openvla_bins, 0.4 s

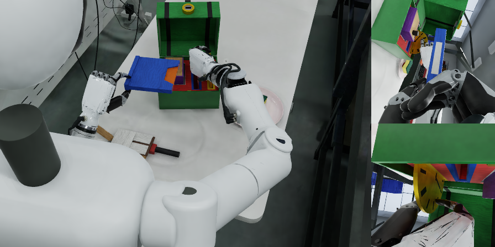R 79 -197 1227, 36 -39 84, -93 -17 32, 7, tips 10 112 189, 8 153 198, -6 116 148, -24 121 145, -43 126 152. L -152 -113 1053, 83 -36 42, -2 -79 -62, 21, tips 36 107 187, 39 161 196, 43 120 148, 60 122 142, 74 130 132. Camera 938, 0 -63 -77

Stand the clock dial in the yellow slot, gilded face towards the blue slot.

128 130 132 128 128 128 0 128 128 128 128 128 128 128 128 128 128 128 128 128 128 128 128 128 128 128 128 128 0 128 128 128 128 128 128 128 128 128 128 128 128 128 128 128
